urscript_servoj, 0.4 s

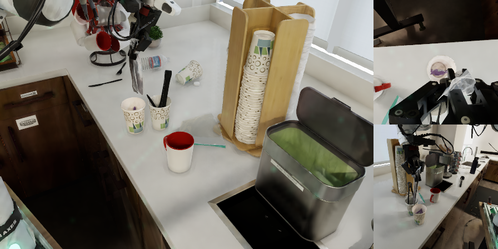R joints -19 22 34 -90 4 92 35, 556 159 304, -35 21 -92, 38 92 7, 13. Camera -33 -613 749, 59 53 -61, 68 -73 1
servoj([-0.3362, 0.3856, 0.5971, -1.5627, 0.0691, 1.6045, 0.6067])
rq_move(216)

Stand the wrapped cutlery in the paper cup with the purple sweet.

servoj([-0.2654, 0.5294, 0.5739, -1.3622, 0.0521, 1.5014, 0.7611])
rq_move(255)
